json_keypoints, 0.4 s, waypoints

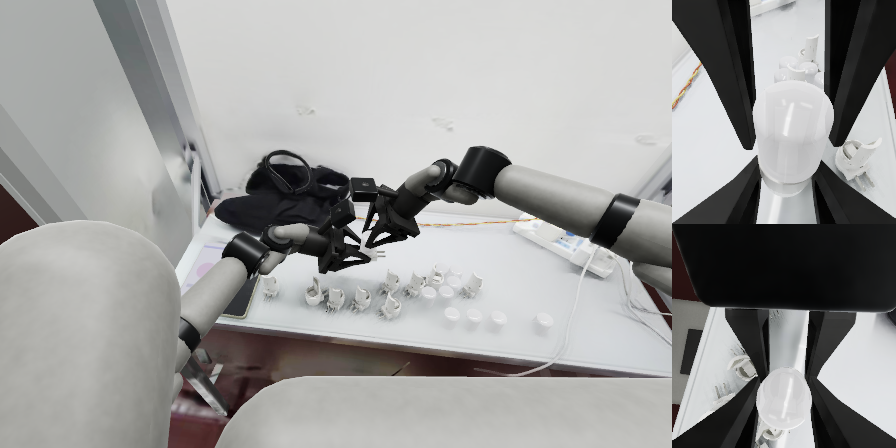R 492 -7 163, -7 56 -82, 99 12 0, 31. L 493 1 114, 8 -91 -41, -100 -9 -1, 31. Base. Camera 60 61 645, 70 0 -72, 0 -100 1
{"right": {"points": [499.8, -74.4, 261.7, 466.8, -9.8, 162.8, 517.0, -3.6, 163.0]}, "left": {"points": [483.5, 109.9, 162.6, 467.7, -1.4, 113.4, 518.8, 3.0, 113.9]}, "base": [0.0, 0.0, 0.000]}

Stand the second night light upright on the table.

{"right": {"points": [499.3, -68.4, 293.3, 470.8, -3.3, 194.5, 510.7, 2.5, 195.1]}, "left": {"points": [485.0, 109.7, 156.3, 473.7, -0.9, 106.4, 515.3, 2.6, 106.8]}, "base": [0.0, 0.0, -0.001]}
